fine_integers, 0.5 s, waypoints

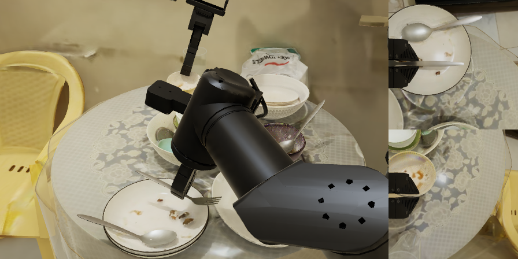R 580 -136 129, 25 16 -96, 38 -92 -6, 5. L 373 266 91, 32 5 -95, 6 -100 -4, 9. Camera 55 805 630, 40 -74 -54, -89 -46 -1
57954,-13631,12869,-29434,-5686,-4195,496,37347,26640,9119,-30540,-839,-5006,862

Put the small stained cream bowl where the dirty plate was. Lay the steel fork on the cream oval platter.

61266,-9917,9380,-30150,3752,-4548,0,28358,20057,6445,-30655,7145,-3325,0
